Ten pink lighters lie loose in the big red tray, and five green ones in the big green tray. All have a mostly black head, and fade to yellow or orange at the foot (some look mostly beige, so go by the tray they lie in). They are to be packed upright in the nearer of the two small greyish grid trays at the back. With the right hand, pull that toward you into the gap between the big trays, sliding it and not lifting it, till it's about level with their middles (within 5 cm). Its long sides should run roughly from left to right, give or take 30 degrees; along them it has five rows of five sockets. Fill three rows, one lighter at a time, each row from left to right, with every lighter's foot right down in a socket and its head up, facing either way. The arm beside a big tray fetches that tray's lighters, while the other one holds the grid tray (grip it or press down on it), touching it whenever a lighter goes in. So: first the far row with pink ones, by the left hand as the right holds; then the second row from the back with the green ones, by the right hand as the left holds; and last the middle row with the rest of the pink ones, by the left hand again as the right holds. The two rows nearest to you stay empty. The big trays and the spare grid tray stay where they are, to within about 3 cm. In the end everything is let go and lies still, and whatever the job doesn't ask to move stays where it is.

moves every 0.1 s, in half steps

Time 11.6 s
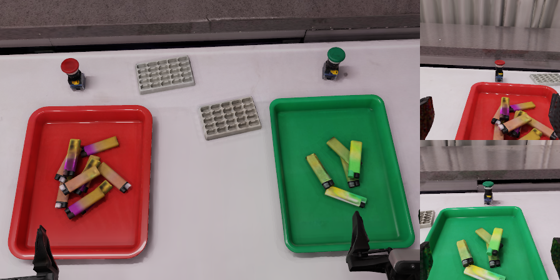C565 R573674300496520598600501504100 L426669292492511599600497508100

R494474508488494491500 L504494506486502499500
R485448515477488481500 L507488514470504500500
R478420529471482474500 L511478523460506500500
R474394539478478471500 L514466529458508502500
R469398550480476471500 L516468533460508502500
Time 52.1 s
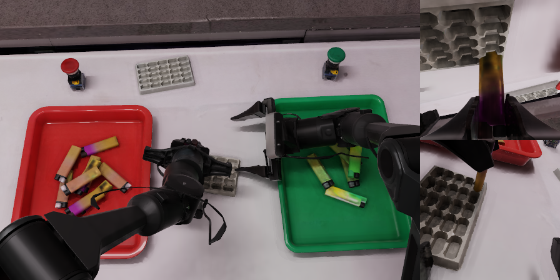C565 R514709345412547507495476597100 L494702342503570571403486518022

R504512498 L500502502
R504510498
R504510498
R504510498
R504510498
R504510498
R504510498
R504510498
R504510498
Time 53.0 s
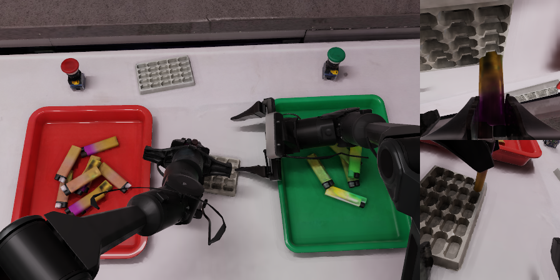C565 R514709345412547507495476597100 L494702342504570571403486519022

R504510498
R504510498
R504510498
R504510498
R504510498
R504510498 L500502500500500500514
R504510498 L500502500500500500508
R504510498 L500500500500500500505
R504510498 L498492502
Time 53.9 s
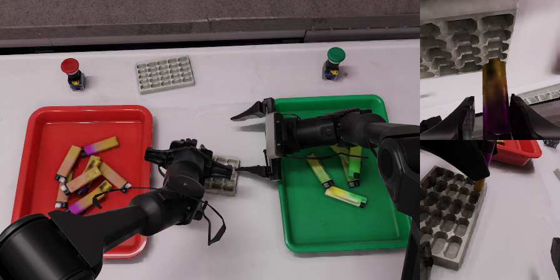C565 R514709345412547507495476597100 L495704342504571570403486520030

R504510498 L496490502
R504510498 L496490502
R504510498 L494480494
R504510498 L493472486
R504510498 L493462476
R504510498 L492460468
R504510498 L494456458
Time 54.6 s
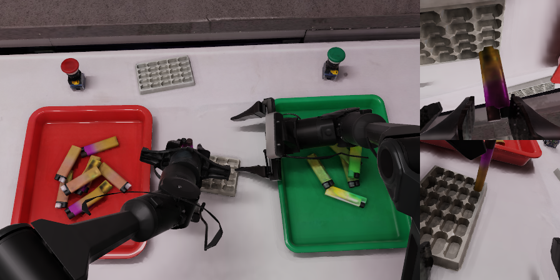C565 R514709345412547507495476597100 L493698339504570571403486520030

R504510498 L497456450
R504510498 L488460455492488494500
R504510498 L478466463487478483500
R504510498 L467478472481468479500
R504510498 L463486478477464477500
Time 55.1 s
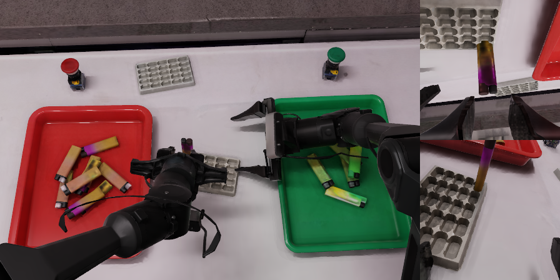C565 R514709345412547507495476597100 L490690332502574567400495508030

R504510498 L455494484475462477500
R504510498 L455492488477462475500
R504510498 L454492490477462473500
R504510498 L454494490479462473500
R504510498 L452498489479464473500
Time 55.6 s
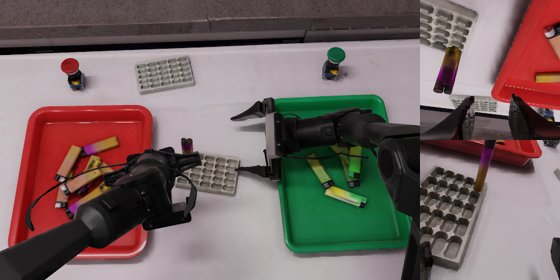C565 R514709345412547507495476597100 L478688329496583555403509478030

R504510498 L454500490480464471500
R504510498 L452504489480464471500
R504510498 L453508487480464471500
R504510498 L453510487480462471500
R504510498 L454512490482462471500
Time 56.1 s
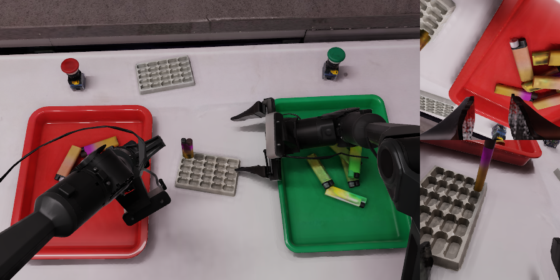C565 R514709345412547507495476597100 L465687327496591542416519450030

R504510498 L474510495488432457500
R504510498 L496510498495402446500
R504510498 L510508503499378438500
R504510498 L516508503502368434500
R504510498 L518506505502366432500
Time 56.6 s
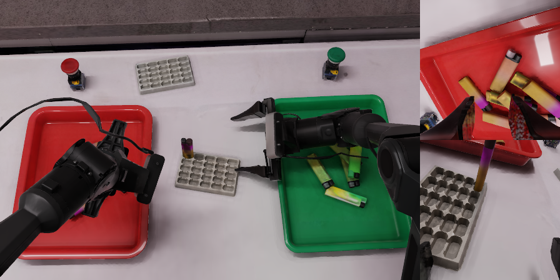C565 R514709345412547507495476597100 L460688325496593537469534411030

R504510498 L520506507502366432500
R504510498 L519504511504366432500
R504510498 L521504513504364432500
R504510498 L521504513504364430500
R504510498 L521504515506364432500
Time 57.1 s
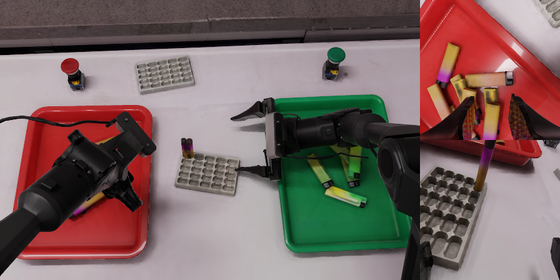C565 R514709345412547507495476597100 L460688324496593536573527437030

R504510498 L519504515506366432500
R504510498 L521504517506366432500
R504510498 L519504519506366434500
R504510498 L519502521508366434500
R504510498 L519502521508366434500
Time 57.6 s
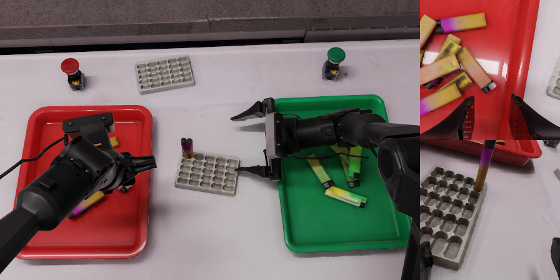C565 R514709345412547507495476597100 L460688323497593535596493528030

R504510498 L517502519507368436500
R504510498 L503504516501398448500
R504510498 L491506514494430460500
R504510498 L476508507490452467500
R504510498 L470508502488460469500
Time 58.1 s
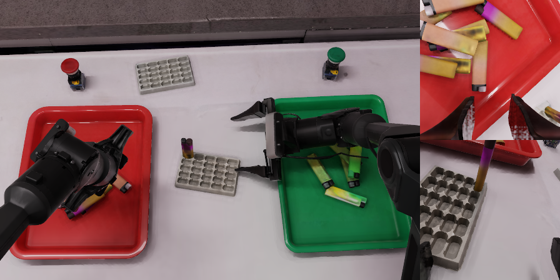C565 R514709345412547507495476597100 L457688324500595532556474578030

R504510498 L466510500488460469500
R504510498 L464512498488462469500
R504510498 L464514498490462469500
R504510498 L466514498490462469500
R504510498 L468516500490462469500
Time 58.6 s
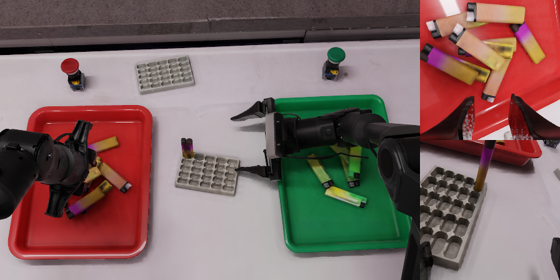C565 R514709345412547507495476597100 L448689322507597525530474592030

R504510498 L470516500492462470500
R504510498 L472516500492462468500
R504510498 L474518503492460468500
R504510498 L476518503492460466500
R504510498 L478518503494460466500
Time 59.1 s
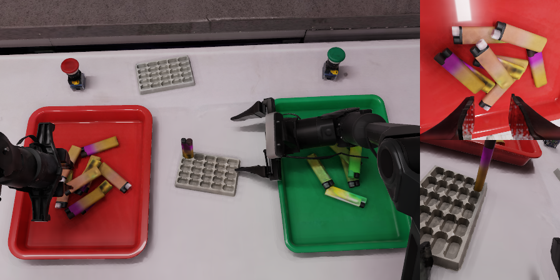C565 R514709345412547507495476597100 L439690321518596522498478597030

R504510498 L480520503494460464500
R504510498 L482522505492458464500
R504510498 L484524507492458464500
R504510498 L486526507492458462500
R504510498 L496522506494470470500
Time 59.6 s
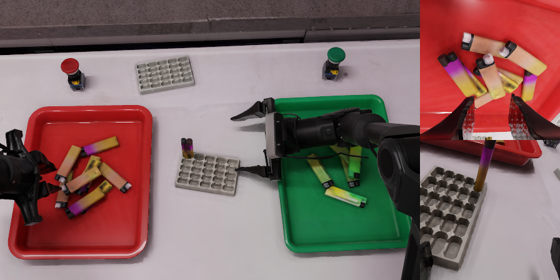C565 R514709345412547507495476597100 L432692320530592526469484594030

R504510498 L500522508494472470500
R504510498 L502522508494472470500
R504510498 L502522508494472472500
R504510498 L506522508494474472500
R504510498 L508524508494476472500
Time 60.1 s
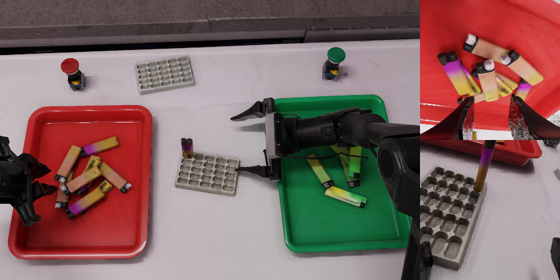C565 R514709345412547507495476597100 L430694320537589528455490589030

R504510498 L508528508492476470500
R504510498 L510526509493478474500
R504510498 L512518509495484480500
R504510498 L514514507497488484500
R504510498 L512512509497490486500
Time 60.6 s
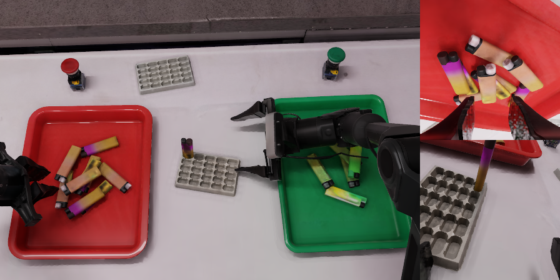C565 R514709345412547507495476597100 L430696321541586529448495586030

R504510498 L512512507497492486500
R504510498 L512510507497492488500
R504510498 L510508507499492490500
R504510498 L508504504498494492500
R504510498 L504502502
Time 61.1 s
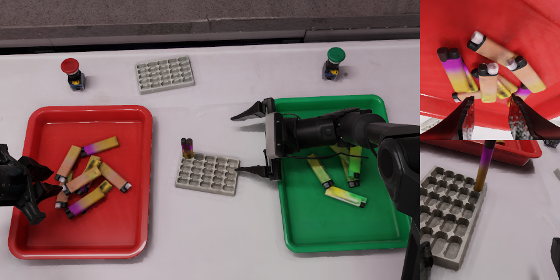C565 R514709345412547507495476597100 L431697321544585530445500584030

R504510498
R504510498
R504510498
R504510498
R504510498
R504510498 L510514505502500502504
R504510498 L520530509
R504510498 L515526511
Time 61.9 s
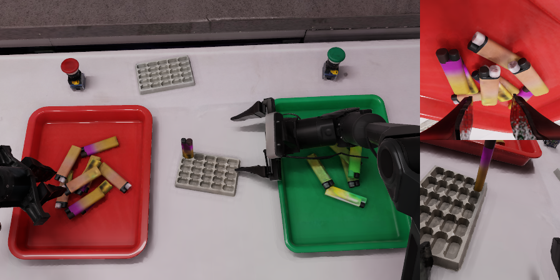C565 R514709345412547507495476597100 L433700322545584530444500583033

R504510498 L515528513504498504500
R504510498 L511528511504498506500
R504510498 L513530511504498506500
R504510498 L508520508502498506500
R504510498 L506516506
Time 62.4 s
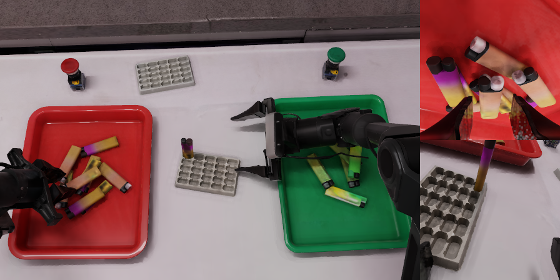C565 R514709345412547507495476597100 L435705323542585532443498582033

R504510498 L504516504498500502500
R504510498 L506518504
R504510498 L506520504498502502500
R504510498 L504518506498504502500
R504510498 L504516506
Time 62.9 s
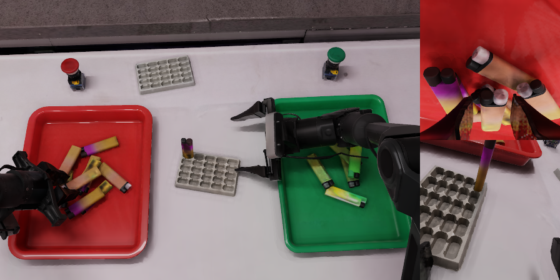C565 R514709345412547507495476597100 L436709323543585529442501582033

R504510498 L504508506
R504510498 L502500508
R504510498 L502496508
R504510498 L500496508
R504510498 L500496508
R504510498 L500496508
R504510498 L500496506
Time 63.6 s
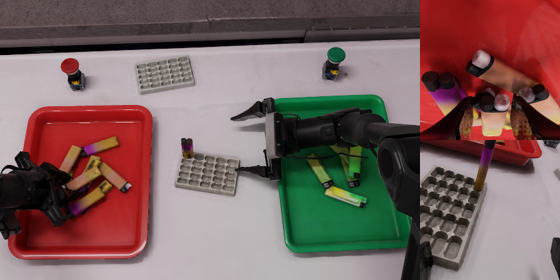C565 R514709345412547507495476597100 L436710323543586529443501582033

R504510498 L500498506
R504510498
R504510498
R504510498
R504510498
R504510498
R504510498 L500500498500500502493
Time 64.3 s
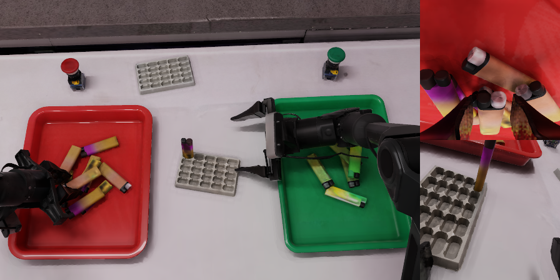C565 R514709345412547507495476597100 L436710324543586529443500582032

R504510498 L500500498500500502493
R504510498 L500500498498500500486
R504510498 L500500498498500500486
R504510498 L500498498498498500487
R504510498 L500498498500498500487
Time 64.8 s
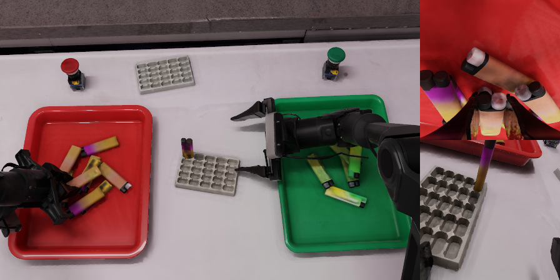C565 R514709345412547507495476597100 L436710324542586529443500582022

R504510498 L500498498500500500493
R504510498 L500500498500500500493
R504510498 L500492498500500500493
R504510498 L500482498
R504510498 L500476498
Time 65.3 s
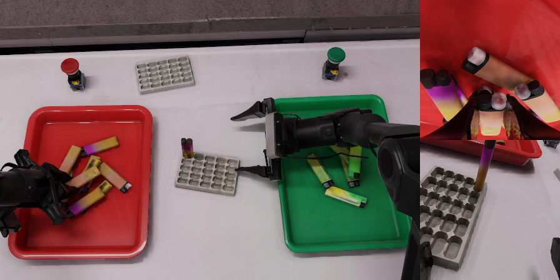C565 R514709345412547507495476597100 L436709324541586529443500582022

R504510498 L502472500
R504510498 L508464502512508505490
R504510498 L510456505523514513490
R504510498 L516458505533522520490
R504510498 L516470505535526524490
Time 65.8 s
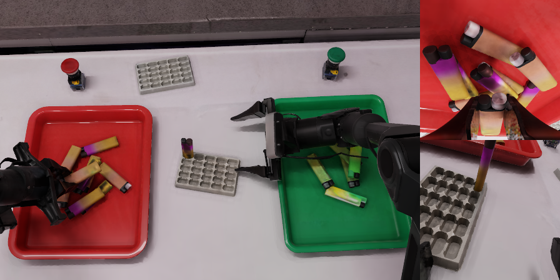C565 R514709345412547507495476597100 L437702324539586534449489585022

R504510498 L518476507535526526490
R504510498 L517476511535526528490
R504510498 L519474511533526528490
R504510498 L519474513533526528490
R504510498 L521476513533528528490
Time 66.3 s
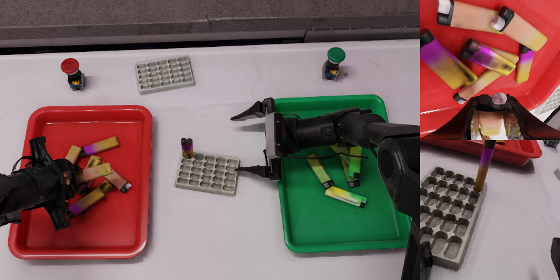C565 R514709345412547507495476597100 L443697324533583545475461589022

R504510498 L523476513532528530490
R504510498 L525476513532528530490
R504510498 L525476515532526530490
R504510498 L527476515532526530490
R504510498 L527476517532528530490
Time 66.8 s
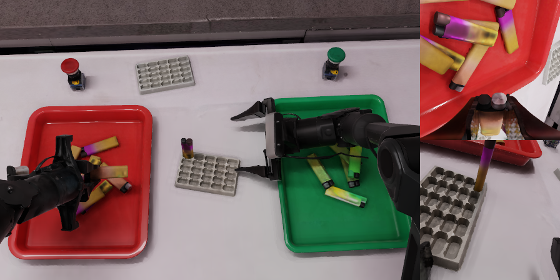C565 R514709345412547507495476597100 L450693324532579553501444583022

R504510498 L529476518532528532490
R504510498 L529476518532528532490
R504510498 L531476520532526534490
R504510498 L531476520530526534490
R504510498 L533476520532526534490
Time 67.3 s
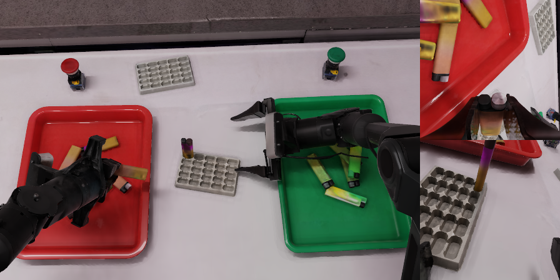C565 R514709345412547507495476597100 L460690325532574559529433568022

R504510498 L533474522532528534490
R504510498 L537470526536530538490
R504510498 L538468530536528536490
R504510498 L540468532536526536490
R504510498 L540470532538526538490
